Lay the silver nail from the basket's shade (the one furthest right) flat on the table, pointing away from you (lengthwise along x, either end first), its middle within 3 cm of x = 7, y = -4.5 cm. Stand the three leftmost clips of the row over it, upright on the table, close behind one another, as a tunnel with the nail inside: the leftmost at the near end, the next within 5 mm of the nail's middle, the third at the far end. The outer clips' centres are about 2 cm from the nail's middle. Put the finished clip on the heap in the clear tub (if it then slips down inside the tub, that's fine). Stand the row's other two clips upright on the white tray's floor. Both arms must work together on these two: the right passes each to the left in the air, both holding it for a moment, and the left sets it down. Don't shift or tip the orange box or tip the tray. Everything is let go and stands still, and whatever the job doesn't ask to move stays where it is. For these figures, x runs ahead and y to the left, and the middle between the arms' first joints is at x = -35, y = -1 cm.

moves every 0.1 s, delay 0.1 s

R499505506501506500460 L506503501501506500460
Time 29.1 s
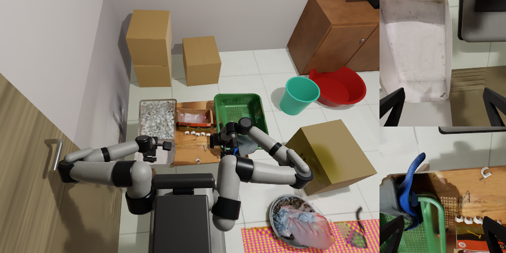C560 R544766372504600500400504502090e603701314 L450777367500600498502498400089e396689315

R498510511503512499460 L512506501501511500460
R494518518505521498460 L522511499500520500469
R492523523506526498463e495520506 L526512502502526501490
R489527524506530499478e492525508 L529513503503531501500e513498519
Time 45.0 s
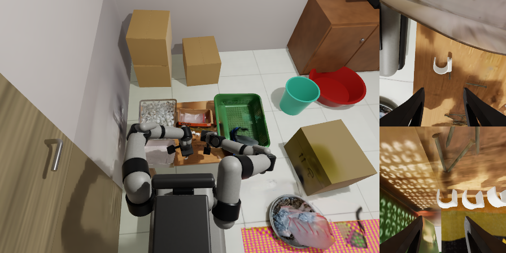C560 R532813417509582557401500516047e581721337 L496810383501600501474499597044e449700355

R498503502 L502518499
R498501500 L502511499e510502500
L503505498e508498500
L503501499
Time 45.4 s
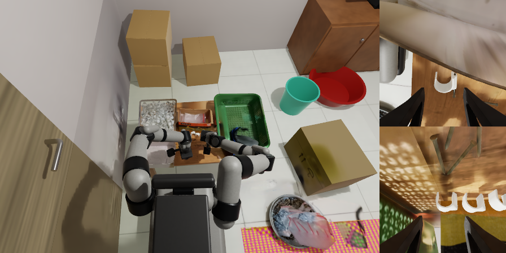C560 R532815418509582557401499516047e580722337 L495817381500600500475501597044e451705355

L504497504
L503498503
L503498503
L503498503
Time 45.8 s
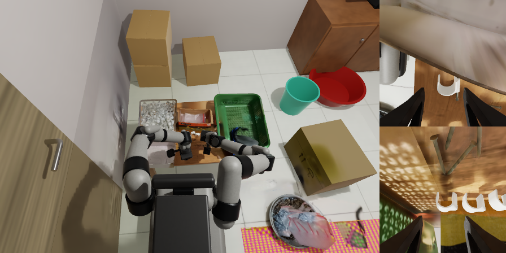C560 R532815418509582557401500516047e580722337 L495818381500600499475501597044e452704355

L502499502
hold
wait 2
L499505501500499500500
L498510503500498500500
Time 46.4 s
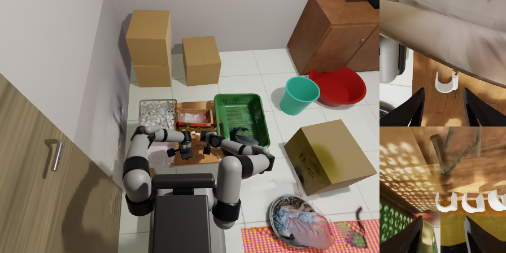C560 R532815418509582557401500516047e580722337 L495817382500600500475500597044e452705355

L498514502
L500516497
L501512496
L500508497e508501499
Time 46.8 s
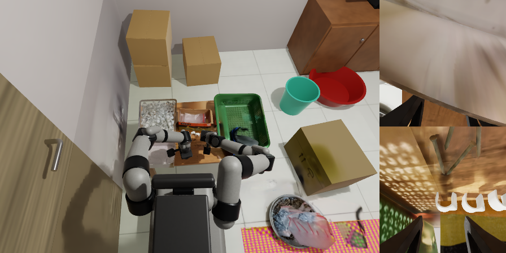C560 R532815418509582557401500516047e580722337 L495821384501600500472500596044e454707355

L500505498e506499500
L500502498
hold
hold
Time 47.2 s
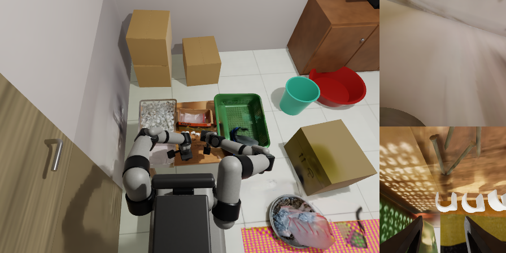C560 R532815418509582557401500516047e580723337 L495823382501600500473501596044e455708355

hold
R499504502500500500492 L499500500500500500478
R499506504500500500491 L499500500500500500478
R499509505500500500495 L499500500500500500489
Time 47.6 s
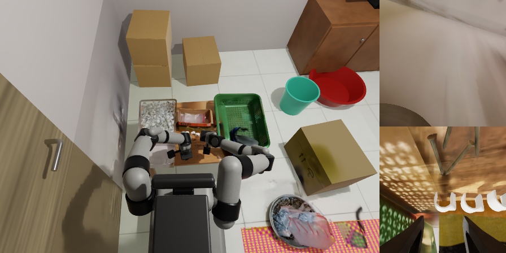C560 R531816418508582557401500515038e580723337 L495823382501600499473501596027e455708355

R501510505
R501509504 L499491500
R500508503 L498481500
R501506503 L496465501500499500506
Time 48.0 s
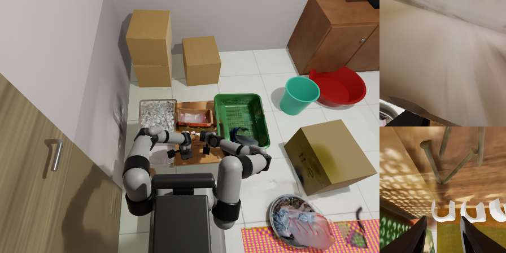C560 R531819420509582557401500515038e578725338 L496820382502600499474501597027e453704355

R501504503 L491454503
R501502502 L484451515504489499500
R501501501 L479453525505480498500
L472470531506472498500e475476493
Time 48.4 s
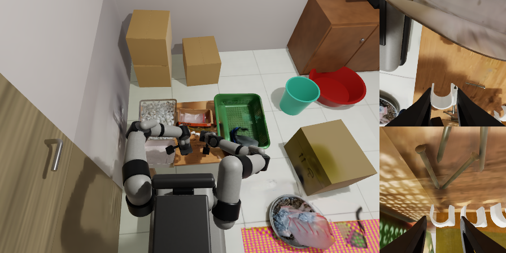C560 R531820420509582557401500515038e577726338 L494804384504600500465502594027e448693354

R502501501 L472483532506468498500
R502500501 L477492531506468497500
L478496530506468497500
L477500527505467497500
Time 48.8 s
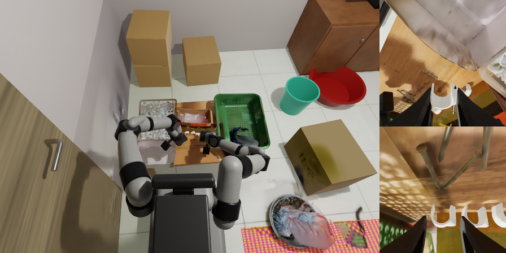C560 R532820420509582557401500515038e577726338 L484795398506599512425496567027e439688352

L477501526505467496500
L477500528505468496500
L476501527505469497500
L476503526504473498500
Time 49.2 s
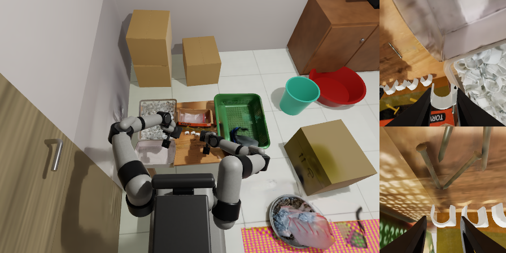C560 R532820420509582557401500515038e577726338 L477794408505598520405498532027e433689350

L477506523503477498500
L479510520502482499500
L480514517501487499500
L482517514500492500500
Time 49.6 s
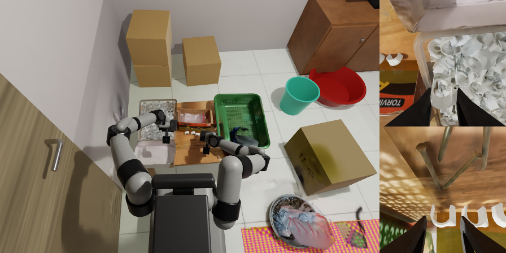C560 R532820420509582557401500515038e577726338 L467796419501596526400500502027e431693350

L484518513500496500500
L491518511
L492518509
L495514504
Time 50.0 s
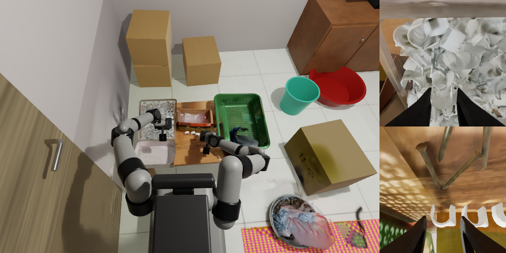C560 R532820420509582557401500515038e577726338 L461801424499596528400500498027e433698351

L498510501
L501505499
L501503499
L501502498
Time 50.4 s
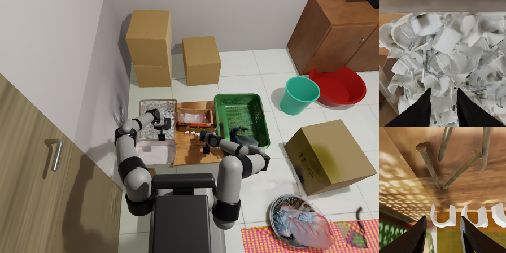C560 R532820420509582557401500515038e577726338 L459804426500596527400500498027e435701352

L501502498
L501502498
L501502498
L501502498
L501502499
L500501499
hold
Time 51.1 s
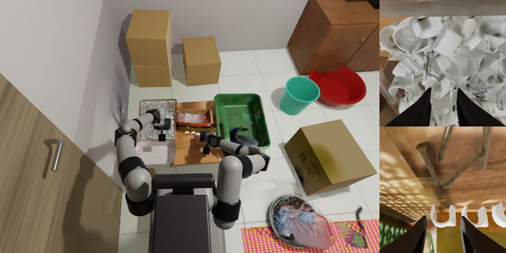C560 R532820420509582557401500515038e577726338 L460804425500596527400500498027e435701352

hold
hold
R500500500500500500487 L499500500500500500532
R500500500500500500487 L499500500500500500532
R500500500500500500493 L499500500500500500521
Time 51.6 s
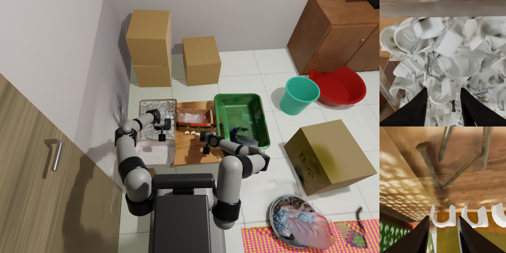C560 R532820420509582557401500515029e577726338 L460805425500596527400500498046e435701352

hold
R503494497 L501490498499499500500
R506487494 L501481495498498500500
R506480489 L509475490493492497500
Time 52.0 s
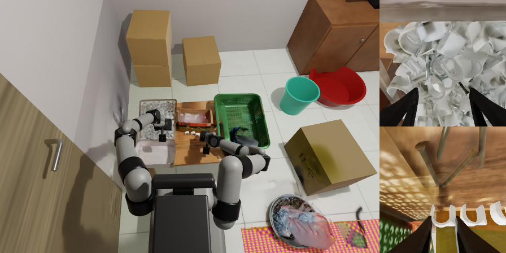C560 R531818420507582557401498515027e579725337 L462803423501597525400502497058e434700352

R506477485501500499500 L511472490488486495500
R491479482504491501500 L519477488483480492500
R481482481507483502500 L524480488481478491500
R472485480510475503500 L525484486480477490500
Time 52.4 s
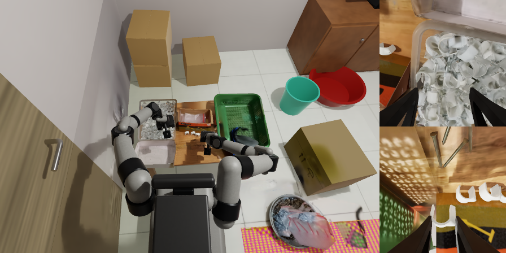C560 R528809413499579562400496502027e584719334 L467793418507600504405508470058e434696352

R469486479511471504500 L529485484479478489500
R468486480512470504500 L527487484479477489500
R467485481512470504500 L525487485479476490500
R466484481512470505500 L526487484479477490500
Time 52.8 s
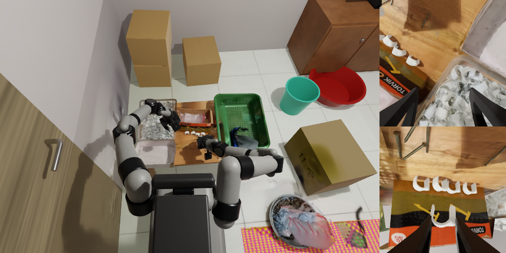C560 R516804406470568567407494465027e587715332 L478787413524596483419510443058e434697353

R465483482512470505500 L527486484479478489500
R471484488510473504500 L526498483483482491500
R477484494509476503500 L525509482486486494500
R481484500508481503500 L521516484492492496500
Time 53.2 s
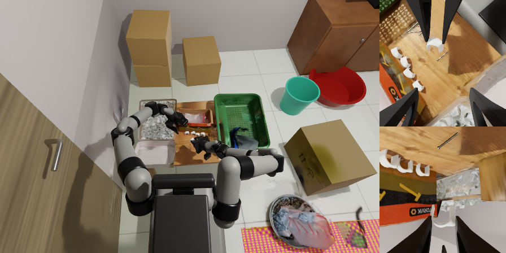C560 R504797400440555557429496430027e587714332 L489784407543585470439503421058e433699352

R485485503507486502500e489488515 L514520487497497499500
R491491504504492501500e489486515 L510516492
R494492504502495501500 L509511494
R496495503 L507508496
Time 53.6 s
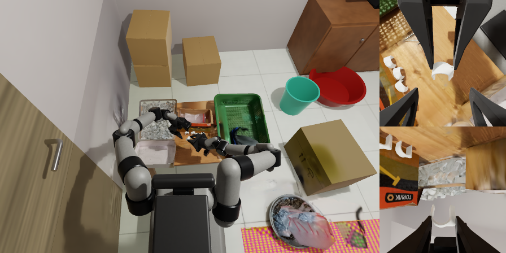C560 R499792400429550550443500418027e584711336 L494790403547582468443500418058e433703352

L504508497
R501502499e494492506 L502506498e498507499
Re494492506 L501503499e498505499
hold
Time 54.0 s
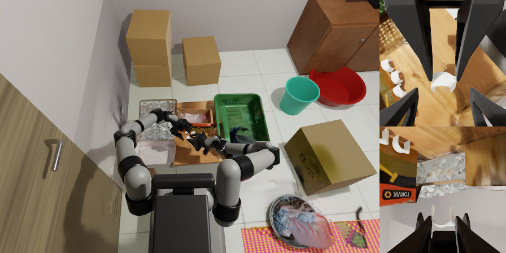C560 R498793399428550548444499417027e582709338 L497792402547582468443500418058e434705352

R499498502
hold
hold
hold
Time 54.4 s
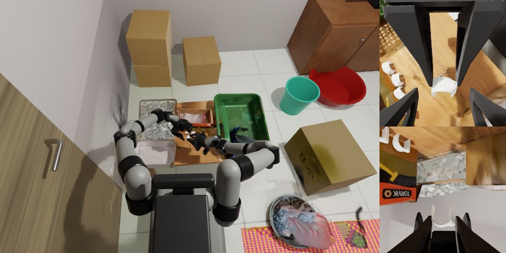C560 R498792401428549549444500417027e582709338 L497792402547582468443500418058e433705352

hold
hold
hold
hold
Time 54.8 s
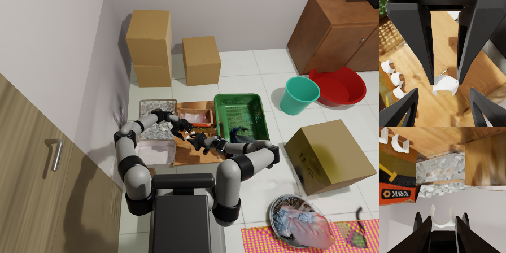C560 R498792400428549549444500417027e582708338 L496792402547582468443500418058e433705352

hold
L499500499500500499485
L499500498500499499485
L501503497500499499492
L505506497
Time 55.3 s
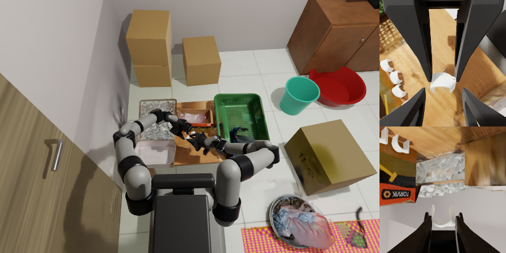C560 R498792400428549549444500417027e582708338 L495792402547582468443500418041e433705352

L505505498
L503504498
L502502500
L502502500
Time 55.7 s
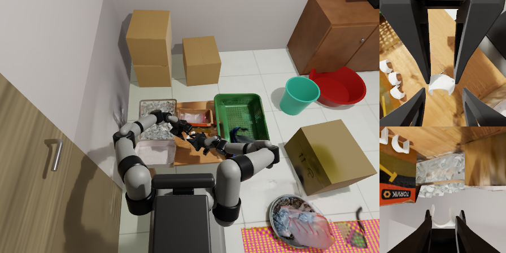C560 R498792400428549549444500417027e582708338 L496793401547582468444500417041e432706352

L503502500
L502501500
hold
hold
